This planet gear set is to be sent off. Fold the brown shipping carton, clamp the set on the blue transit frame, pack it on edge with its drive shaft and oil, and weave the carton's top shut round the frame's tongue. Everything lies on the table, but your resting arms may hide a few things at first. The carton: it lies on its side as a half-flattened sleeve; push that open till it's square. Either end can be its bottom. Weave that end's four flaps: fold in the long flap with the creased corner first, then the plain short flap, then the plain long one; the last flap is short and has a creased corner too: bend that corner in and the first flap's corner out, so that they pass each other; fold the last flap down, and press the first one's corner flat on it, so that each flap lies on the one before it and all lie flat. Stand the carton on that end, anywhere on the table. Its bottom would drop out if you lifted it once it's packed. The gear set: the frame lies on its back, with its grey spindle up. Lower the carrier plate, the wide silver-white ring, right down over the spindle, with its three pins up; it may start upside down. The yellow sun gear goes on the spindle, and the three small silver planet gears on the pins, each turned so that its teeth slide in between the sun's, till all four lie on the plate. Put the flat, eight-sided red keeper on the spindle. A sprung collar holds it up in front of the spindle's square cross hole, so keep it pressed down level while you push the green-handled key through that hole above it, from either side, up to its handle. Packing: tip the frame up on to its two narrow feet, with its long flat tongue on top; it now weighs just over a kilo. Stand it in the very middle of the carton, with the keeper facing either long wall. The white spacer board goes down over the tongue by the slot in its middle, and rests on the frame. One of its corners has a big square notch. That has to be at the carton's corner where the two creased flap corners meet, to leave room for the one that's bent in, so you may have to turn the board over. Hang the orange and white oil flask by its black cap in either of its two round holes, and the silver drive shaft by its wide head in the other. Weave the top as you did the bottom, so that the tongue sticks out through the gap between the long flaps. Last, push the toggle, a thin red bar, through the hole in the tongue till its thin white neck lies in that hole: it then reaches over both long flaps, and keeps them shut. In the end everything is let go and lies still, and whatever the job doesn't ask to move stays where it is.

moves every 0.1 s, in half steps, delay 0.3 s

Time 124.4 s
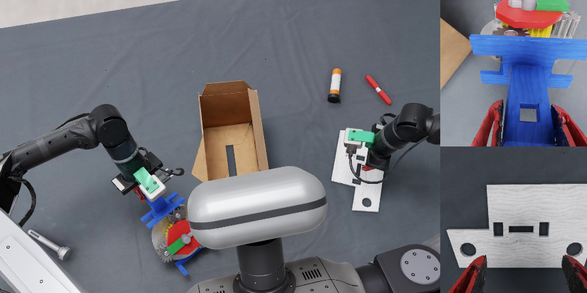C569 R589801360484599505526500597059 L455784333525592469424499435036

L535444456520504514490
L540452448519508516490
L544460447519510516490
L547470444519510516490
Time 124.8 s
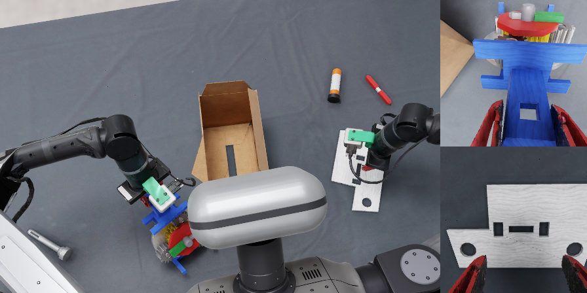C569 R589801360484599505526500597059 L461777326518596478426499433036

L549480442519510516490
L542490449516512513490
L537496456510514510490
L520496477505510507490
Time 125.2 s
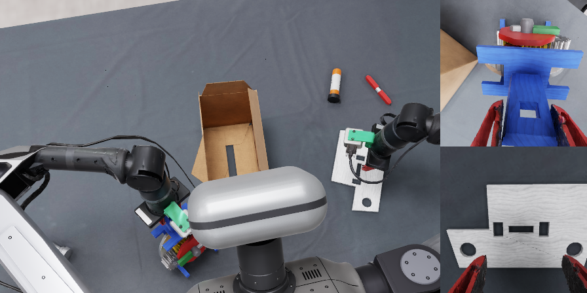C569 R589801360484599505526499597059 L469773316510599489427500432036

L508496491503510505490
L500496500502506502490
L498498502
L496498501
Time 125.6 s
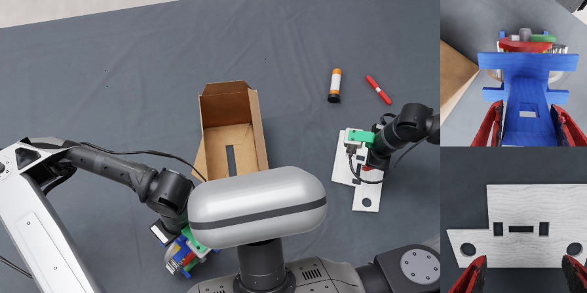C569 R589801360484599505526499597059 L475772310505600494425500434036

L496496501
L496496501
L496498501
L498498502
L497498504
L497498504
L498498502
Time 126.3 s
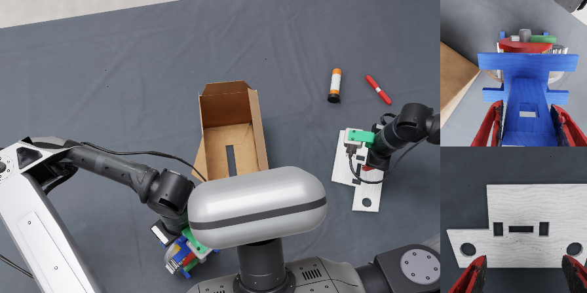C569 R589801360484599505526499597059 L475772309505600494424500435036

hold
L498498502500500500507
hold
hold
hold
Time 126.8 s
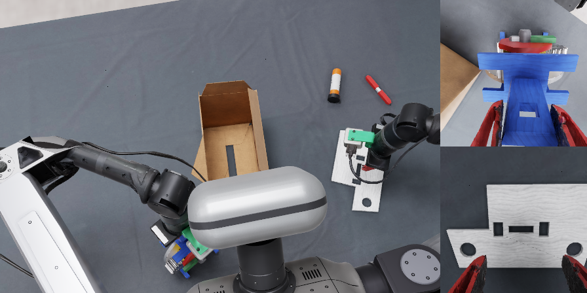C569 R589801360484599505526499597059 L475772309504600494423500436036

hold
L505500493493500495500
L510500488484500487500
L513502486481498484500
L510504488481496484500
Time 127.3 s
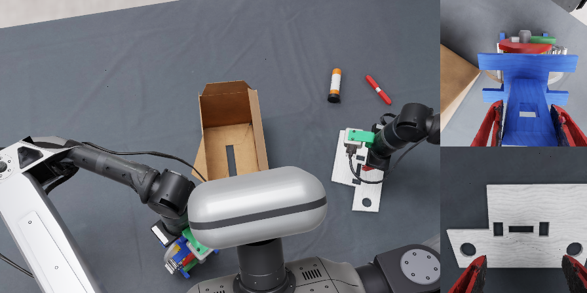C569 R589801360484599505526499597059 L476772308506600492422500437036

L513506486479496482500
L513506486479496482500
L507506495488494490500
L504506501497496495500
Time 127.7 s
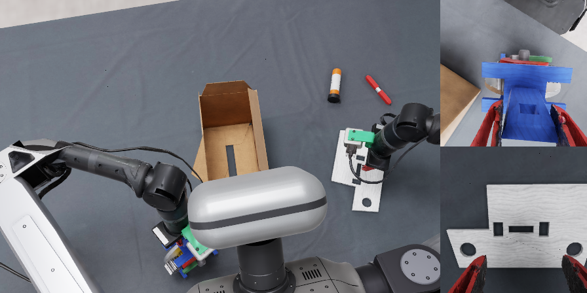C569 R589801360484599505526499597059 L478772305515597480422499438036

L502506502
L504506501
L504506501
L504506501
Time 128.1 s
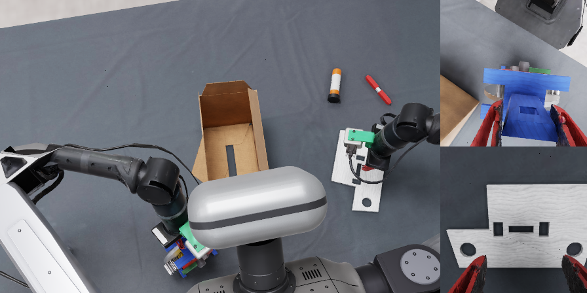C569 R589801360484599505526499597059 L479772304520594474422499437036

L504506501
L504506501
L504504501498498498514
L504502501498498498508
L497504504500508500500
L490504508500516500500
L493502505500510502500
hold
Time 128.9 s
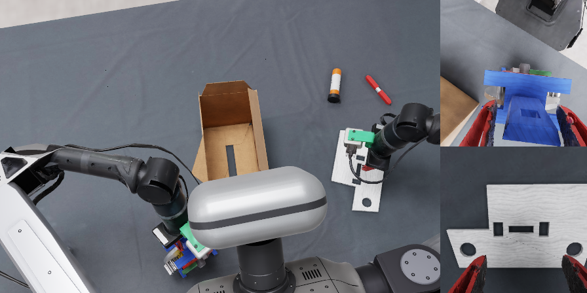C569 R589801360484599505526499597059 L479772304521594473421500438045

L498500500500500500460
L498500500500500500460
L500500500500500500466
L500500500500500500466
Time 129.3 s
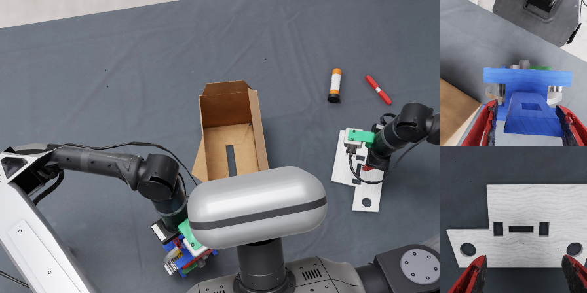C569 R589801360484599505526499597059 L478773305519594472419499442036

L500500500500500500466
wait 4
L500488500
L502476500
L498468500
L494462499500496500490
L486462499502492498490
L478464500503486496490
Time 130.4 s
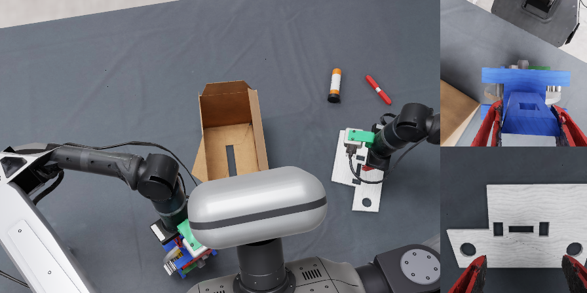C569 R589801360484599505526499597059 L478772304519594471419498442036

L464454506502480498490
L459446513500474500490
L456426526502470498490
L459412537505466497490
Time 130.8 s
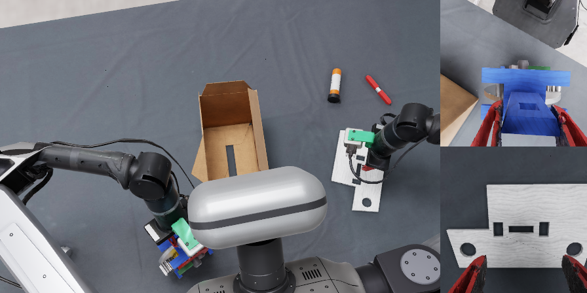C569 R589801360484599505526499597059 L474766304520594472422498437036

L462394552507464497490
L464386562507464497490
L471380566507464497490
L478378565507464497490
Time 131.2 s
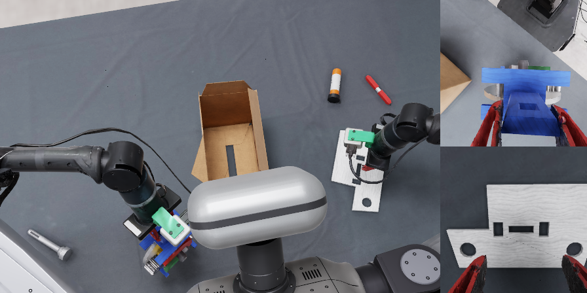C569 R589801360484599505526499597059 L466753308524594474435496424036

L490376565507464497490
L498376567507464497490
L507378571507468497490
L517380570507470497490
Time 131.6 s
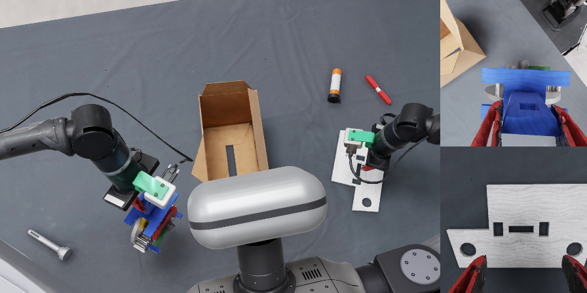C569 R589801360484599505526499597059 L460734319529594481455496411036

L530390567507470497490
L539398562507472497490
L547410555505476497490
L552420550505478497490
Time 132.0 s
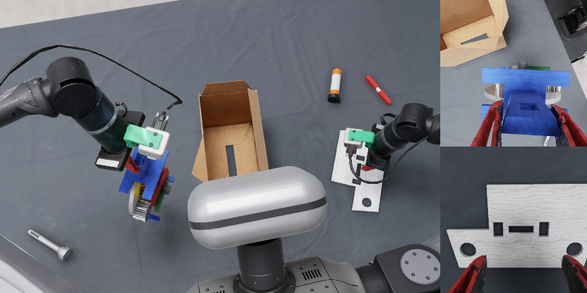C569 R589801360484599505526499597059 L460716333532594489476497403036

L558432547505480497490
L563440546507482497490
L569452545507484497490
L575460546507484497490
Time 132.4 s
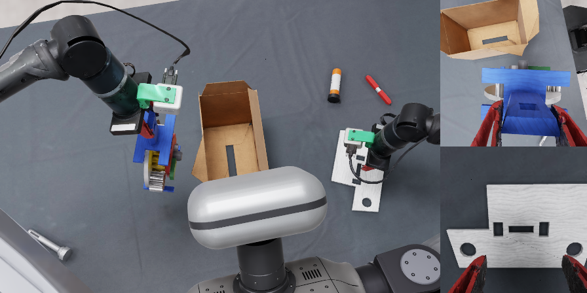C569 R589801360484599505526499597059 L467706344533594494492496400036

L586470551507484497490
L596480551507486497490
L599490549507490497490
L597494545507494497490
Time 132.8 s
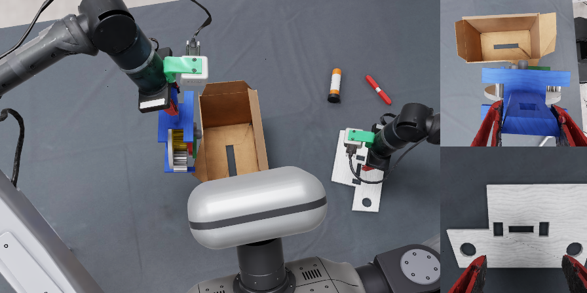C569 R589801360484599505526499597059 L479703353533595498504496400036

L573490534505496497490
L551486524505498495490
L528478513505496495490
L514474511507496497490
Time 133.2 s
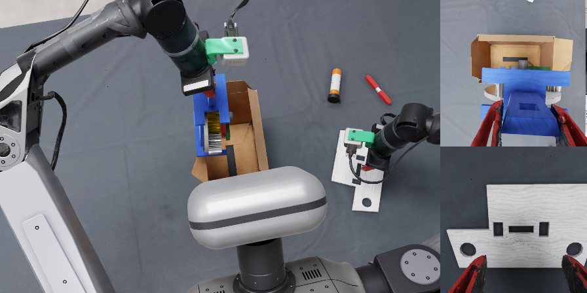C569 R589801360484599505526499597059 L494706361532595500508497400036

L508470512507496495490
L506470513507496495490
L504470511507494495490
L503470507507496495490
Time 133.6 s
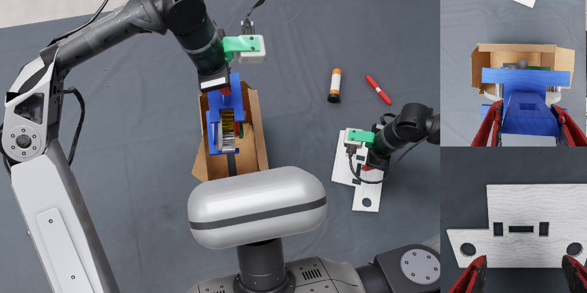C569 R589801360484599505526499597059 L498707362532595499508496400036

L501468506507496495490
L501468506507496495490
L501468506507496495490
L501470506507496495490
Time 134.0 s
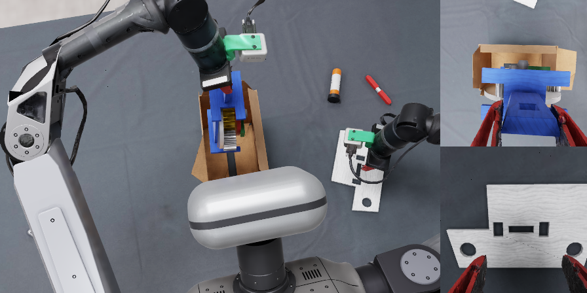C569 R589801360484599505526499597059 L499707363532595499508497400036

L499478504505498497490
L498488502
L498496500
hold
hold
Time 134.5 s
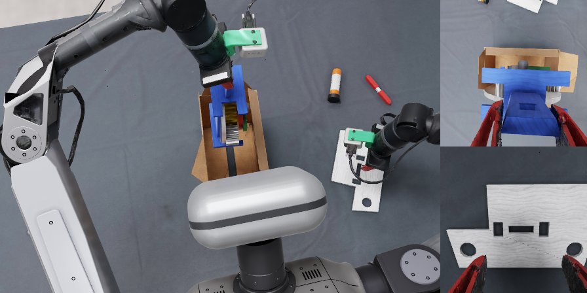C569 R589801360484599505526499597059 L499704364534594503510499400036

L500512500
L502522502
L504538503
L503550505
L502570502
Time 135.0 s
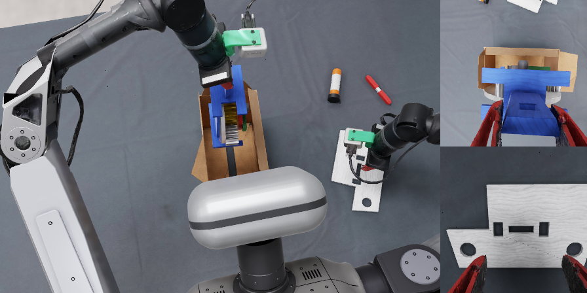C569 R589801360484599505526499597059 L499704363533594503509499400036

L500584502
L498594502
L500596502
L500598500
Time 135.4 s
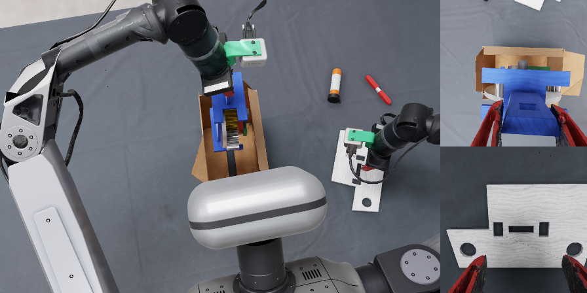C569 R589801360484599505526499597059 L499713363533594504510500400036

L502598500
L502598498
L505598497
L507598495
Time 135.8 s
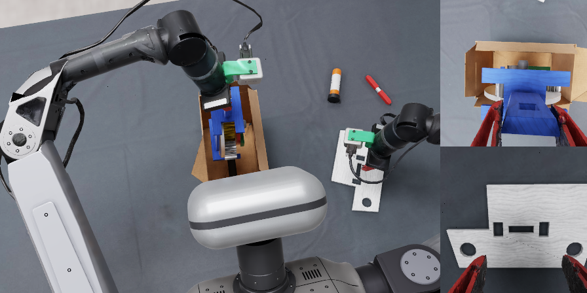C569 R589801360484599505526499597059 L499729364533594504510501401036

L509598494
L516588491
L522578490
L530568489
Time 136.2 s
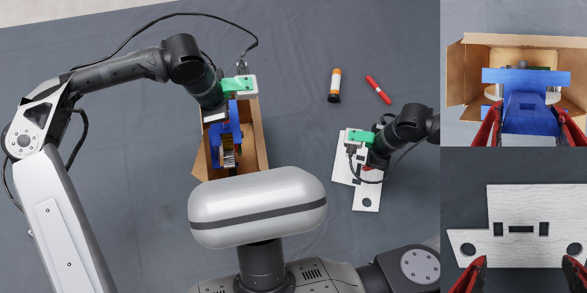C569 R589801360484599505526499597059 L498747365533594504511500401036

L539564489
L539558489498506498490
L539552487498506498490
L531540487
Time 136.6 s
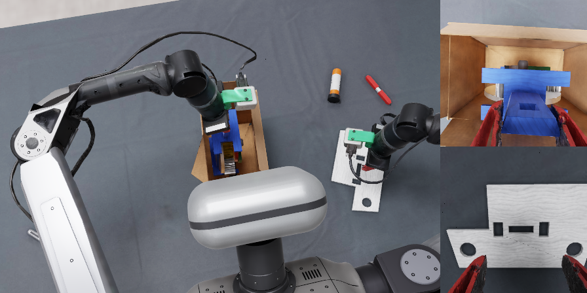C569 R589801360484599505526499597059 L499759365533594504512500401036

L525532486
L520526490
L518526489
L518518491
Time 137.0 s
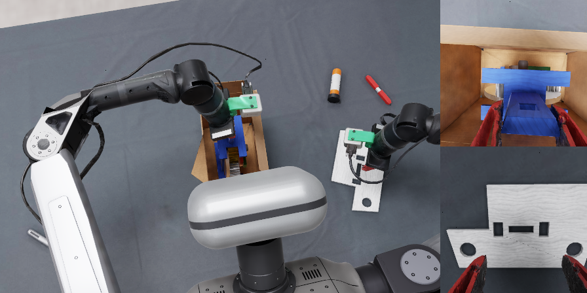C569 R589801360484599505526499597059 L502766365534594503512499401036

L518512489
L518506489
L518504489
L518506489
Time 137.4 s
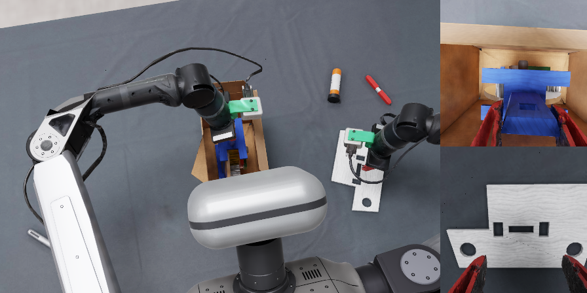C569 R589801360484599505526499597059 L502768365534594503512499401036

L518506489
L514504492
L511502494
L507500495
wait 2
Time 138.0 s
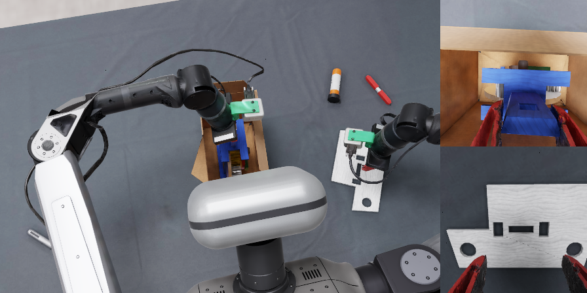C569 R589801360484599505526499597059 L503769365534594503511499401036

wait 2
L498504502
L498510502
L498512502
L498514500
L498514500
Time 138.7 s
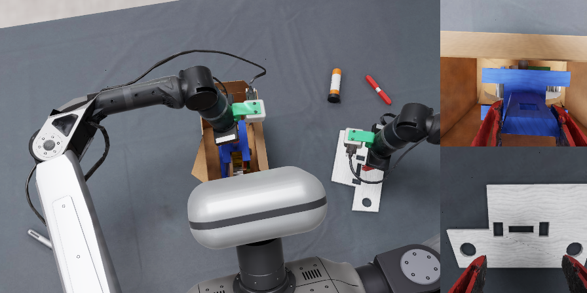C569 R589801360484599505526499597059 L504769364534594503510499401036

L498514500
L500510500
L500510500
L498510500
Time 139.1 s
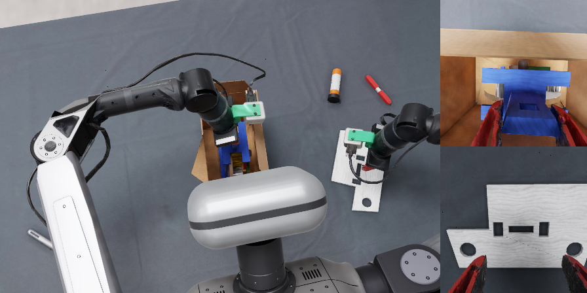C569 R589801360484599505526499597059 L504771364534594503510499401036

L498510500
L498510500
L500510500
L500508498
L498508500
L498508500
L498508500
L500506500
L500504500
L498504500
L498504500
L498504500
L498504500
L498504500500500502515
L498504500500502502515
L496504497498500502513
L498500487
L499498492
L501498494
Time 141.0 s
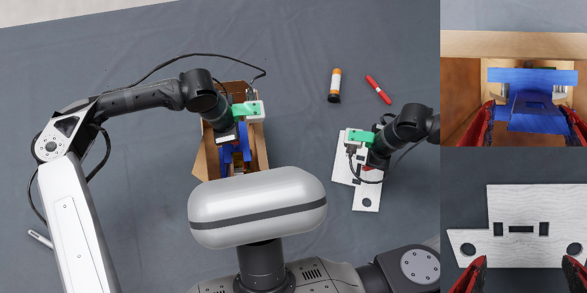C569 R589801360484599505526499597059 L504772366535594505509502400050

L498498498
hold
hold
hold
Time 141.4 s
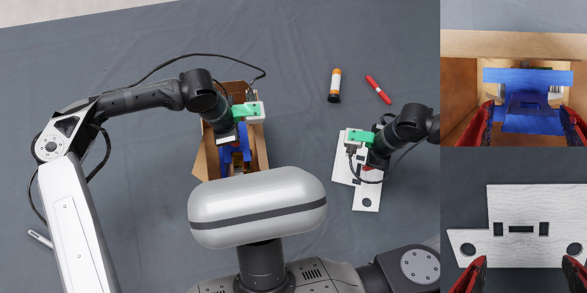C569 R589801360484599505526499597059 L504772365535594503510499400050

hold
L504500501
L506500501
L506500499500500500460
L504500499500500500460
L502500500502500500465
L502500500502502500465
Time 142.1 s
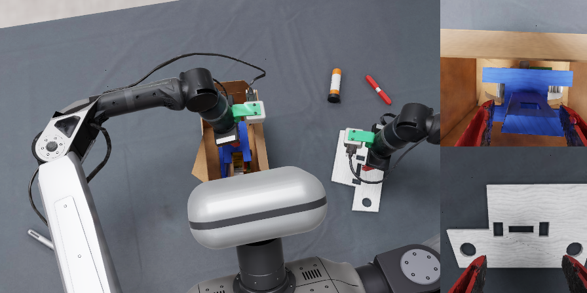C569 R589801360484599505526499597059 L505772365535594503510499401036

L502500500500500500465
hold
L502494498
L503488496
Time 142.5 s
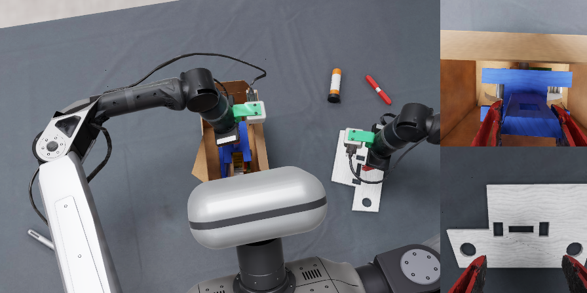C569 R589801360484599505526499597059 L505772365535594503510499401036

L498484502
L493482505
L493482505
L495482503
L497482504
L497482504
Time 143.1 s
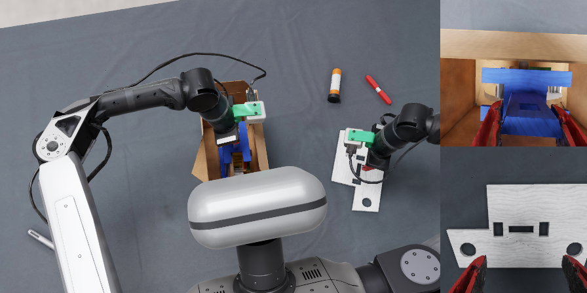C569 R589801360484599505526499597059 L504772365534594502510499401036

L497482504
L497482504
L499484506
L502486511
L502486511
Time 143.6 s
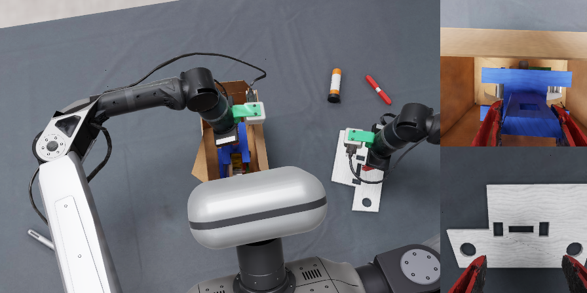C569 R589801360484599505526499597059 L504772364533594501510497401036

L503490507
L503494505
hold
hold
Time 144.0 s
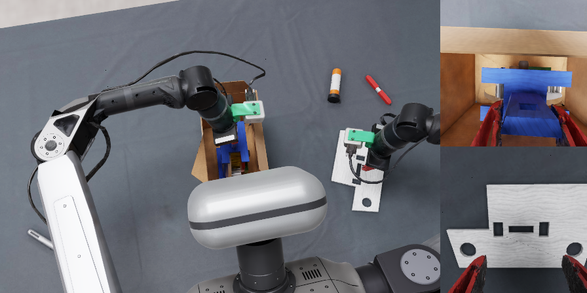C569 R589801360484599505526499597059 L504770365534594502510498401036

hold
L502504498
L503508496
L503514496
L503518496
L501516496
L501510496
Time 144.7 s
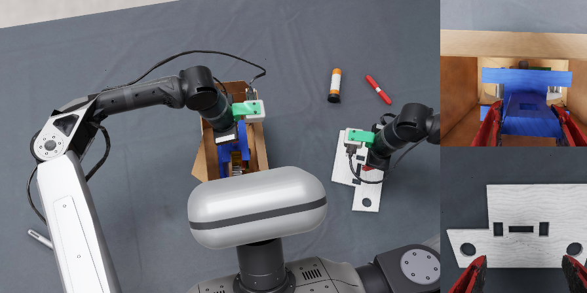C569 R589801360484599505526499597059 L504770365534594503510500400036

L501506496498500500515
L500506498498500500515
L501506496498500500513
L494522487495500503500
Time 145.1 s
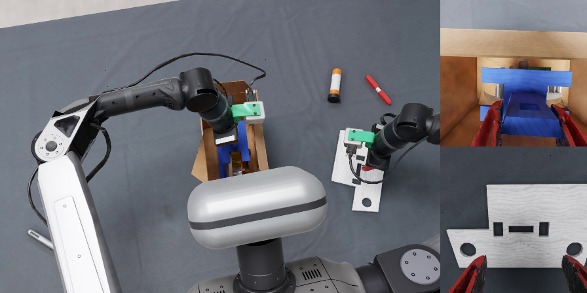C569 R589801360484599505526499597059 L504771365534594503510500400037

L496522487493500503500
L496518489
L499510496
L498506498
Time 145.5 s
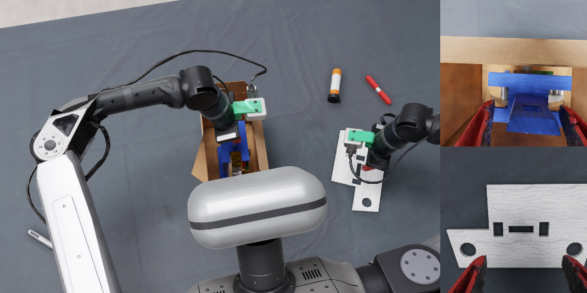C569 R589801360484599505526499597059 L504770365535594504510501400050

hold
hold
hold
hold
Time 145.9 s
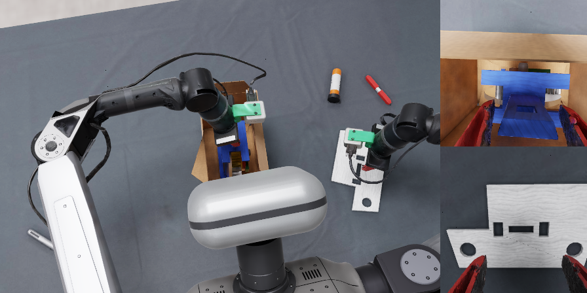C569 R589801360484599505526499597059 L504771365535594503510499400050

L500500502
L501500504
L501500504500502500460
L502500500500502500460
L502500498500500500465
L502500500500500500465
L502500500500500500465
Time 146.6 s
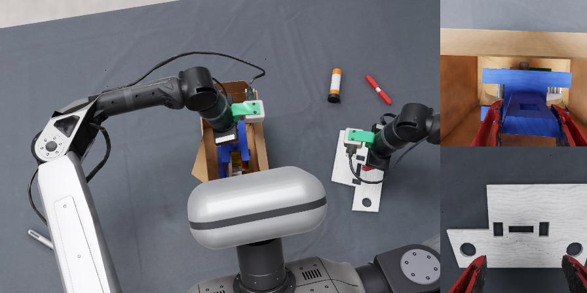C569 R589801360484599505526499597059 L504771365535594502510499400036

L502492500
L502486498
L501484496
L499482492
L499484494502498500490
L499484494
L499488496
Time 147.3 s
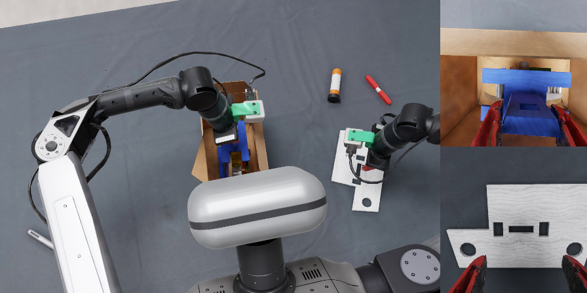C569 R589801360484599505526499597059 L504771365534594502510499401036

L500494498
L500494498
L500494498
L500494500
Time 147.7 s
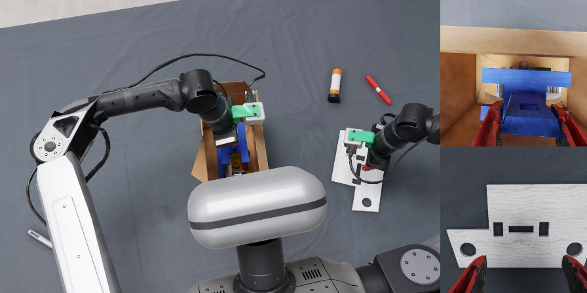C569 R589801360484599505526499597059 L504771364534594503511499401036

L500494500
L500494500
L500494500
L500494498
L500494500
L500494500
L500496500
L502500500
L502502502
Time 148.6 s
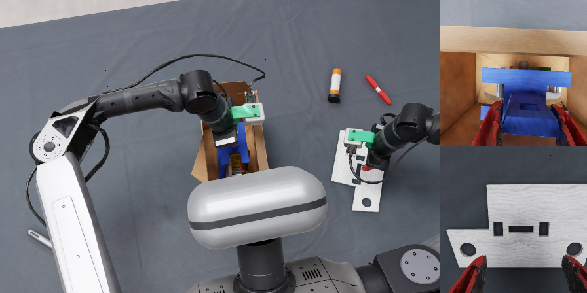C569 R589801360484599505526499597059 L503771364533594503511499401036

L502502502
L502502502
L502502502500500498515
L502502502500500498515
L502502502500500498513
L500508502
L500510500
L500508500
L500506500
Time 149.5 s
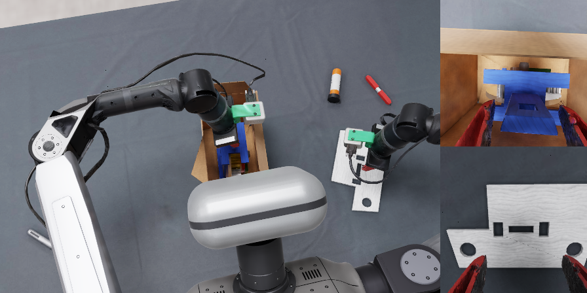C569 R589801360484599505526499597059 L504770364534594503510500401050

hold
hold
hold
hold
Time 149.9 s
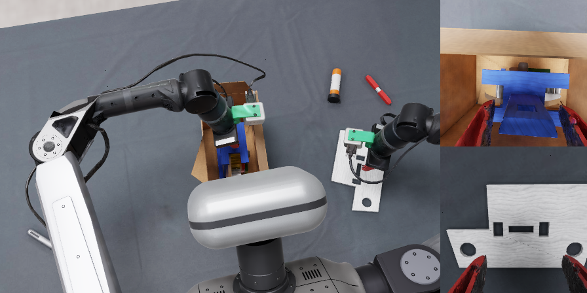C569 R589801360484599505526499597059 L504771364534594503510499401050

L500474500
L500446500
L497434504
L496432509502498498500
L497456514503496494460
L501478518504496489460
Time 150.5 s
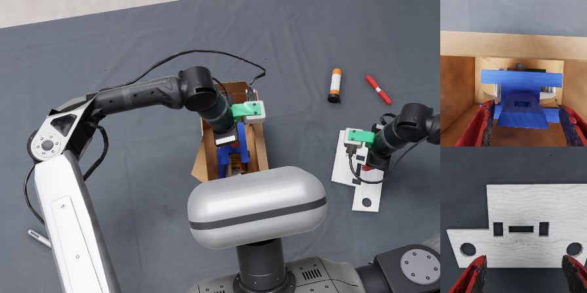C569 R589801360484599505526499597059 L504765363535594502510498401050

L500498535504492476465
L499510551505488464485
L494520552503484462500
L492524545501484464500
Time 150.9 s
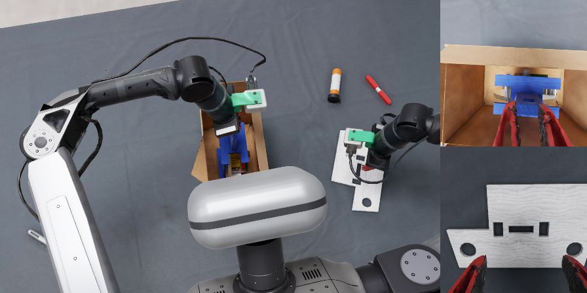C569 R589801360484599505526499597059 L506759367544590506512501401001

L498526532500490476500
L506528521499494486500
L521530510499496492500
L532532504
